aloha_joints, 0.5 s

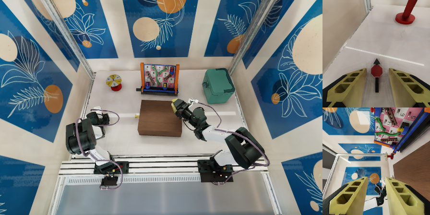R joints 33 80 23 56 -9 90, 321 -65 211, 74 67 -2, -1 -1 -100, 34. L joints 22 95 20 40 5 4, 337 418 27, 78 21 -59, 26 -96 0, 44. Camera -146 7 973, 50 0 -87, -2 -100 -1
[0.377, 1.656, 0.340, 0.691, 0.089, 0.077, 0.48, 0.580, 1.401, 0.409, 0.983, -0.162, 1.568, 0.36]

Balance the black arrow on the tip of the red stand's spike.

[0.375, 1.705, 0.366, 0.715, 0.079, 0.075, 0.50, 0.580, 1.401, 0.409, 0.983, -0.162, 1.568, 0.37]
